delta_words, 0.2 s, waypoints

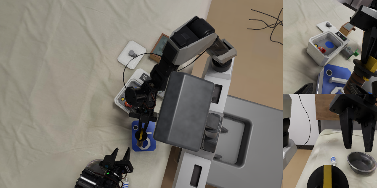R 2 826 -5, -17 51 -85, -98 1 20, 8. L -73 822 -74, 23 69 68, 93 -37 7, 46. Camera 1062, 0 98 18, 100 0 0

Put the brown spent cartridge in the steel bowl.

R left 15 down 5 away 26 tipnear 9 cw 5 tipleft 2 close 8 L right 31 down 8 away 16 tipaway 4 cw 15 tipleft 15 open 1
